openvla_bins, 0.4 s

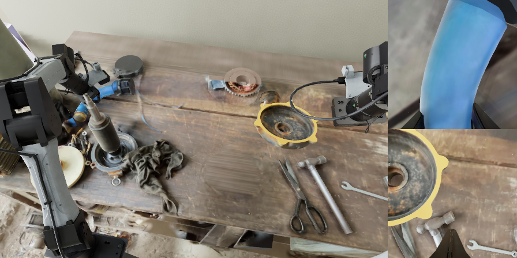R 394 -29 611, 19 18 97, 98 -3 -19, 0. L -386 -126 899, 11 22 97, 69 69 -23, 36. Camera 709, 0 -55 -84

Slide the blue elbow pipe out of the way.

128 128 128 128 128 128 0 128 129 129 128 128 128 75
